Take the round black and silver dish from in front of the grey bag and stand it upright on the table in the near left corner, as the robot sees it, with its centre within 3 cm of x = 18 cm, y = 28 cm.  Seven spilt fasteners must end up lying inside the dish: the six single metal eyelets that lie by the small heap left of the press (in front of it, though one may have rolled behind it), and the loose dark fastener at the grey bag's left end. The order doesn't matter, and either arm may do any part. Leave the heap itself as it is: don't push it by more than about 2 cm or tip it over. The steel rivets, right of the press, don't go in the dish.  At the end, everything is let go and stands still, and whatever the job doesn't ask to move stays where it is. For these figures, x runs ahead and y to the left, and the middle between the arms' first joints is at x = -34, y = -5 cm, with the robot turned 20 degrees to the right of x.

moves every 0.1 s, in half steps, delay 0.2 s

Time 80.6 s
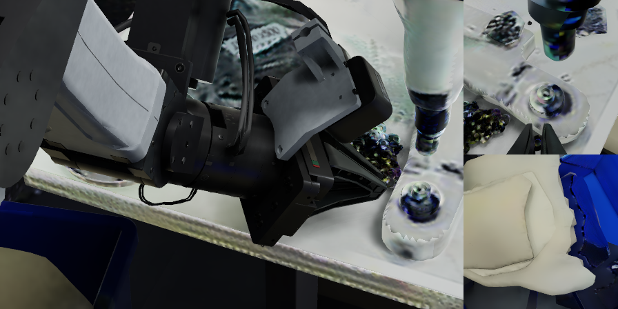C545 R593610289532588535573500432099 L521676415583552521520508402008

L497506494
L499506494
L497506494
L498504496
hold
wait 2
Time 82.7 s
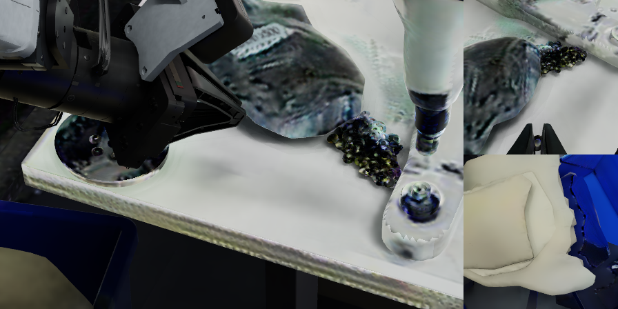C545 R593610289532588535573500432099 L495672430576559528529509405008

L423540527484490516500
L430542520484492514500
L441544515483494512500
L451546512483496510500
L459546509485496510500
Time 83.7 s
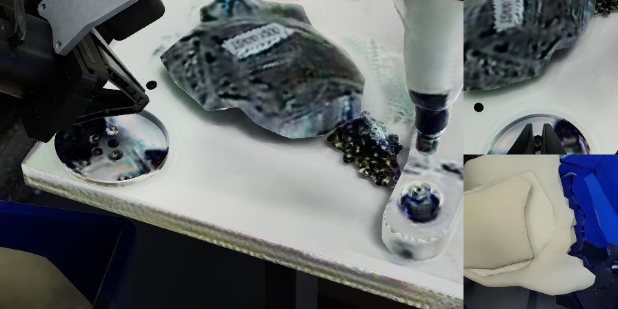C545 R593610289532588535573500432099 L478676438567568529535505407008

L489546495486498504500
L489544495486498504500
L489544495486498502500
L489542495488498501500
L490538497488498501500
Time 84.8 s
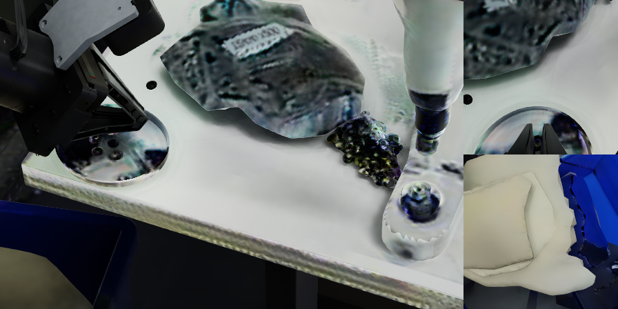C545 R593610289532588535573500432099 L477680438567569526535501406008

L496508496
L500502498
hold
hold
L500486504504500502513
L501470508508500501513
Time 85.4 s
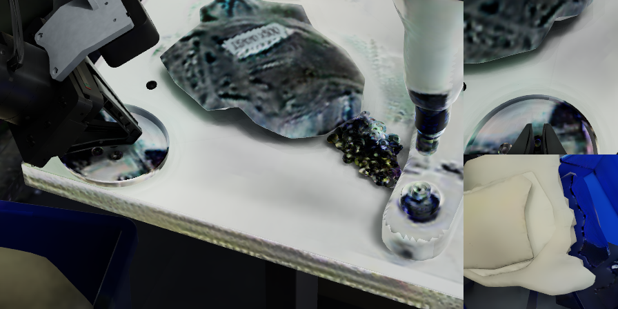C545 R593610289532588535573500432099 L476683437566571525536499407008

L501448510514500500509
L502426514520500502500
L504426532515498506500
L505430546507494509500
L509458559496486517500
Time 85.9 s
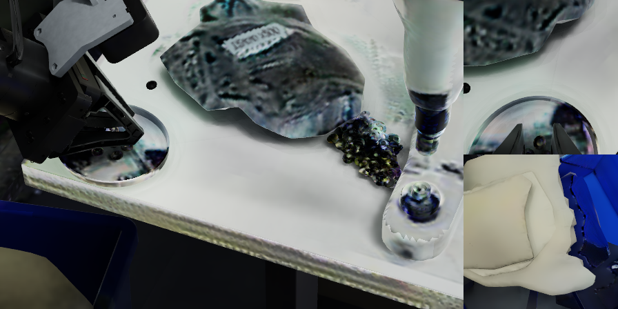C545 R593610289532588535573500432099 L476681438566571526536501407020

L513486559484480522500
L518528548471476526500
L516552536465472524500
L506544519470476520500
L503538510478480515500
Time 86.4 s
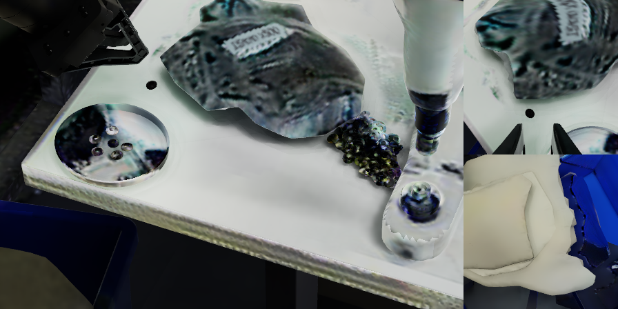C545 R593610289532588535573500432099 L477674451555578530542506409020

L503528510485484512500
L505522511491488507500
L507522509495492505500
L511520507496494502500
L513512507
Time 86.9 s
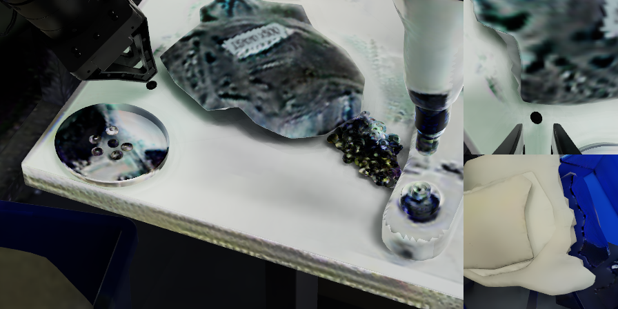C545 R593610289532588535573500432099 L477682454546585525550499413020

L513510509
L511508511
L510508513
L510510513
L512510513
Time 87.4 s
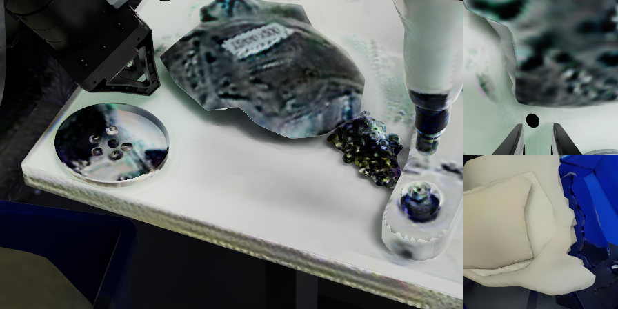C545 R593610289532588535573500432099 L478685453544586524551497414020

L512508513
L512506513
L511504511
L511504511
L511504509
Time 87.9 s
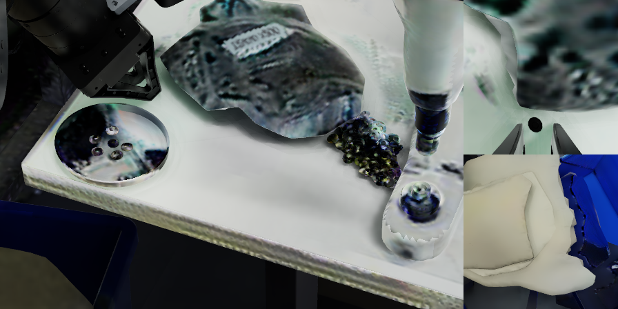C545 R593610289532588535573500432099 L478687454544586524551498414020

L511504507
L511504507
L511504507
L509504505
L506504503
L502504502
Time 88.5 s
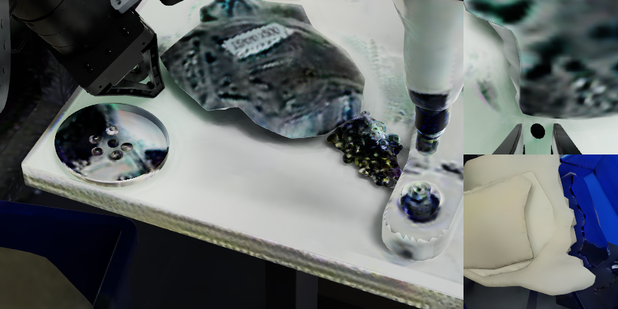C545 R593610289532588535573500432099 L479687455544586525551499414020

hold
L498504498
L498504498
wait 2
L498504498
L500504498
L500504498
hold
L500504498500500500489
L500504498500500500489
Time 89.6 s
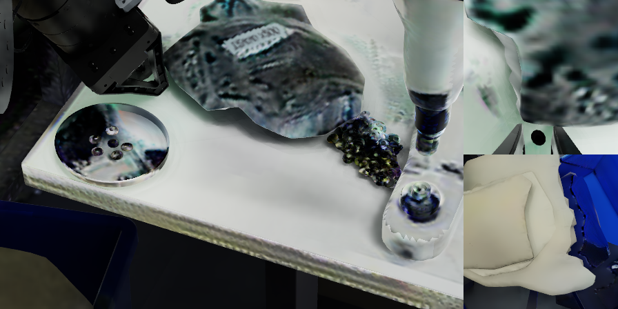C545 R593610289532588535573500432099 L479687455544586526552499415020

L500504496498500500491
L499504492
L499504492
L499504492
L499480492498500500500
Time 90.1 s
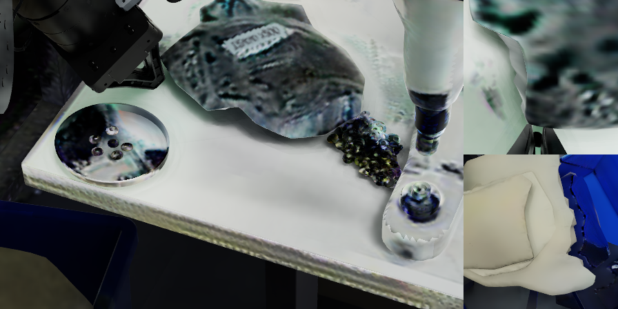C545 R593610289532588535573500432099 L479687456544585527552500415008

L499458492502500500500
L499436490504500500500
L499416488506500499500
L499418490508500499500
L500420500512500499500
L501424510516500498500
L502430514516500500500
L502432514516502500500
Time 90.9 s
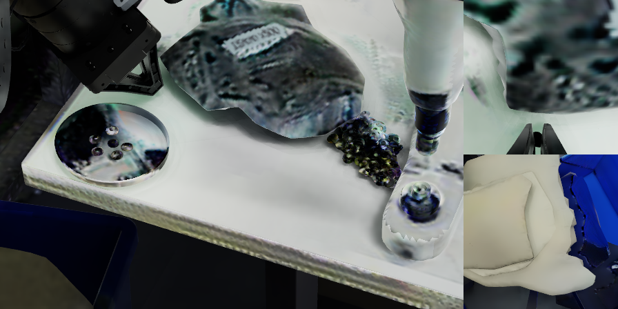C545 R593610289532588535573500432099 L479685452544587523552496415008

L502432516516500498500
L502436516516500498500
L502448514514500498500
L501470510508502499500
L501492506
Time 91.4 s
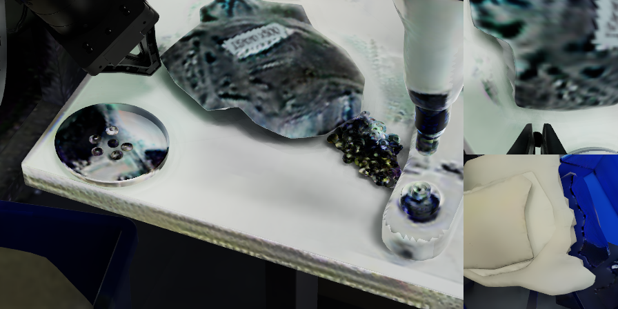C545 R593610289532588535573500432099 L479679453544586526552500415008

L502504504
L502504504
L502504504
L500506502
L502510500
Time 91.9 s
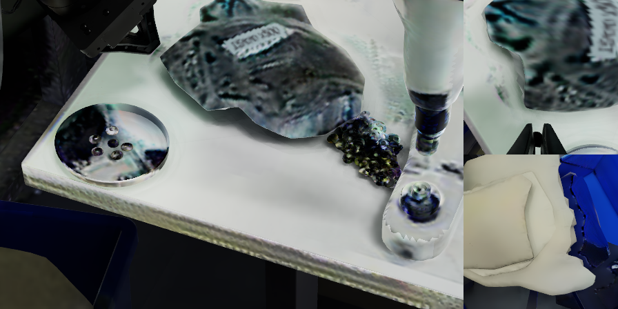C545 R593610289532588535573500432099 L479675454544585529552502415008

L502514496
L502514496
L502512498
L502514498
L502510498
L500506498
hold
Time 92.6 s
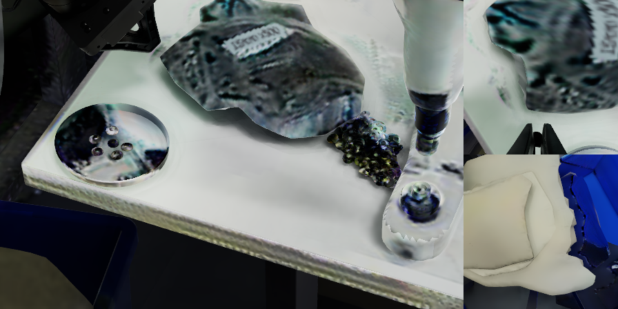C545 R593610289532588535573500432099 L479676455544585529552502414008

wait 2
L493500479
L487500455
L483502440
L480480448508498501500
L479458478518498500500
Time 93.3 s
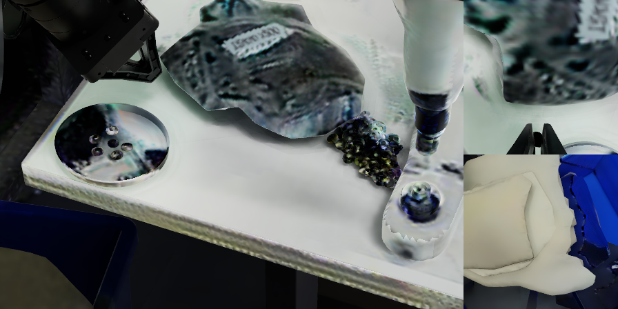C545 R593610289532588535573500432099 L479682449545587523551497414008

L481460494520498500500
L484474500516498500500
L488486497512498499500
L488490499510498499500
L490486503508498499500
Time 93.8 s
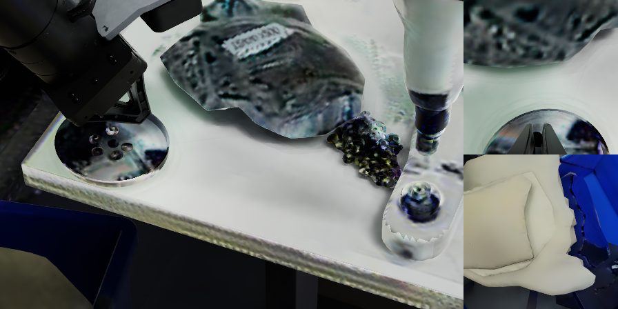C545 R593610289532588535573500432099 L477683441544586523551497414008

L491484507508498499500
L493484505506498499500
L492490503
L490494501504498502500
L490494501
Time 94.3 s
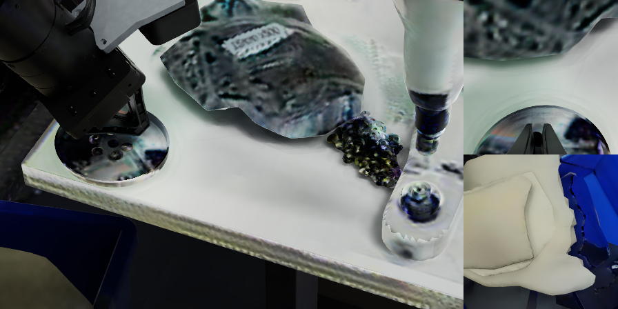C545 R593610289532588535573500432099 L477684440545586524551497414008

L490494501
L492494501
L492494501
L490494501
L490494501
L492494501
L492492501
L494490503
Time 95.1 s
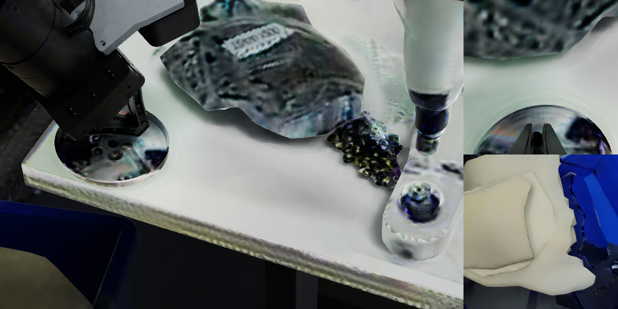C545 R593610289532588535573500432099 L477685440545586524551497414008

L496488502
L498488504
L498488502
L498492502
hold
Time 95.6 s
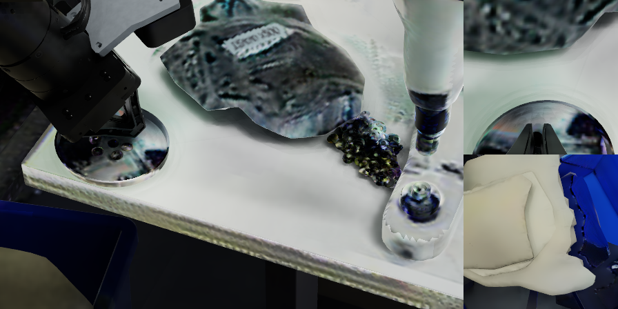C545 R593610289532588535573500432099 L476684440545586525551498414008

hold
hold
hold
L500490502502500500516
L500480504504500500516
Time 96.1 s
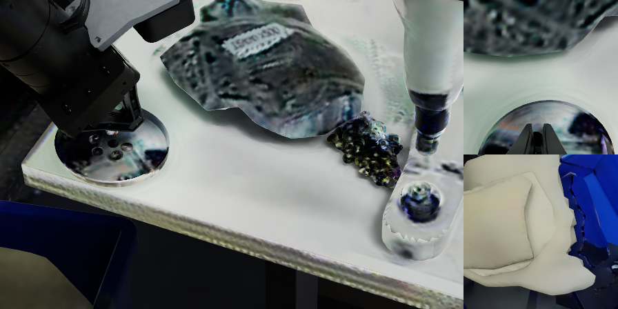C545 R593610289532588535573500432099 L476683441544586526552499414008

L501458508510500499511
L501440512514500498500
L485440494510500499517
L469452475500500500516
L459470460492500499509
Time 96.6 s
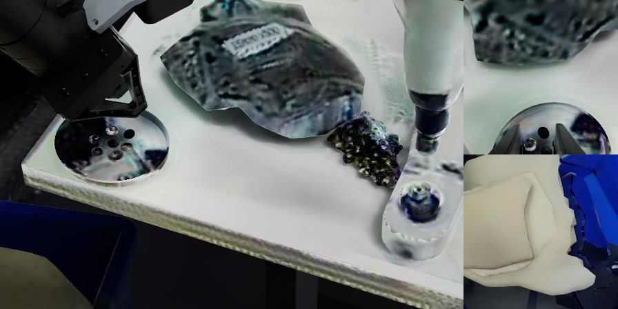C545 R593610289532588535573500432099 L476677442544584530552504414027

L460484454488502497500
L472492453488504497500
L492496463489506495500
L498492468491506495500
L501490474491504493500
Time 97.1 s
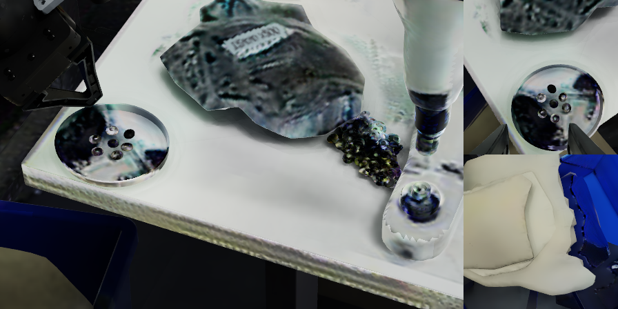C545 R593610289532588535573500432099 L467671438542585531553504415039

L497490474491504493500
L495490476493502493500
L497488478493502495500
L500486480495504495500
L499488478495504495500
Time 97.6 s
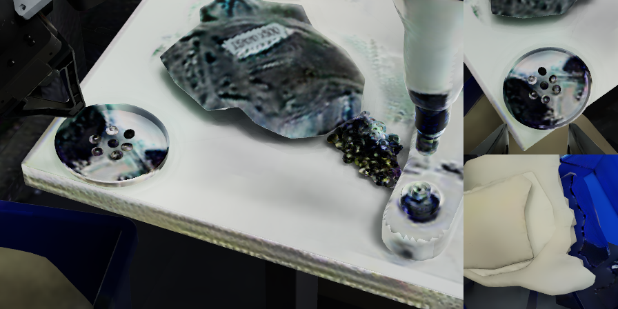C545 R593610289532588535573500432099 L464670434542586528553502415039

L502492484495502493500
L505494487495502493500
L509498489495502493500
L511498491495502493500
L511498491497502494500
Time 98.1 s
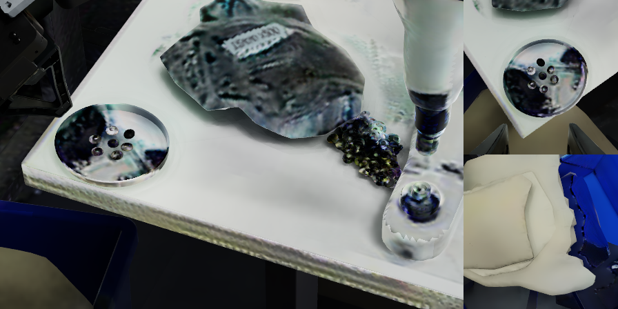C545 R593610289532588535573500432099 L462668433542587527552501415039

L511498493497502494500
L509498493497502494500
L507498495
L506498497
hold
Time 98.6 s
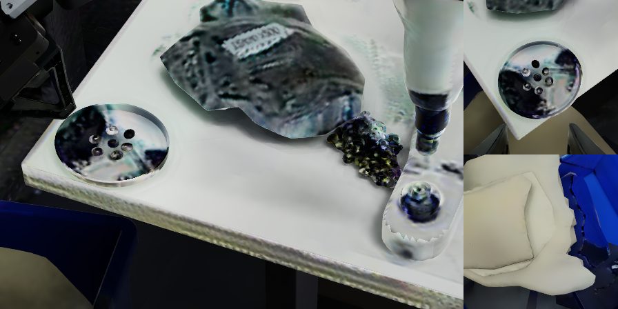C545 R593610289532588535573500432099 L463668432544586526552499415039

hold
hold
hold
hold
hold
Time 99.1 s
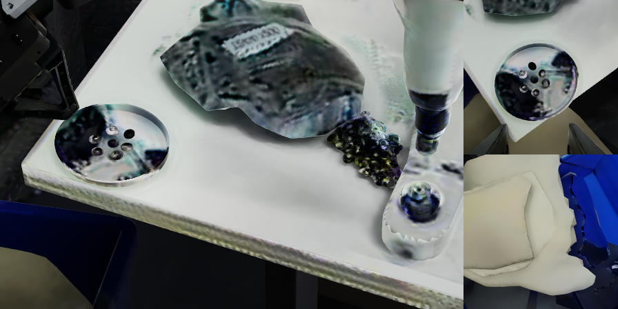C545 R593610289532588535573500432099 L464668432545586526552499414039

hold
hold
hold
hold
hold
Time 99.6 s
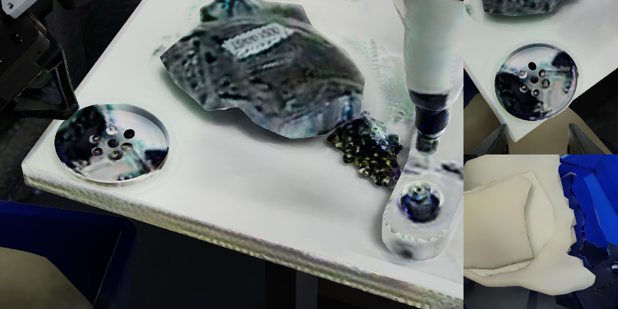C545 R593610289532588535573500432099 L464668432545586526552499414039

hold
hold
hold
hold
hold
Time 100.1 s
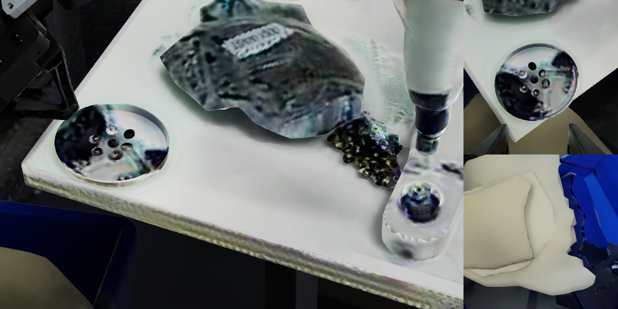C545 R593610289532588535573500432099 L464668432545586526552499414039

done
